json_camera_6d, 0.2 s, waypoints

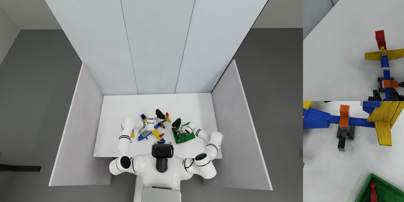R 241 291 1513, -15 27 95, 74 -61 29, 19. L 62 191 1493, 21 9 97, 64 74 -20, 26. Camera 1522, -2 -46 -89
{"right": {"position": [0.241, 0.291, 1.513], "rotation": [-0.655, -0.748, 0.111, 0.741, -0.605, 0.291], "gripper": 0.019}, "left": {"position": [0.062, 0.191, 1.493], "rotation": [0.742, -0.663, -0.098, 0.637, 0.744, -0.201], "gripper": 0.026}}

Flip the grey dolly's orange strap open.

{"right": {"position": [0.241, 0.291, 1.513], "rotation": [-0.654, -0.749, 0.111, 0.742, -0.605, 0.290], "gripper": 0.019}, "left": {"position": [0.069, 0.191, 1.498], "rotation": [0.759, -0.642, -0.109, 0.613, 0.761, -0.211], "gripper": 0.042}}
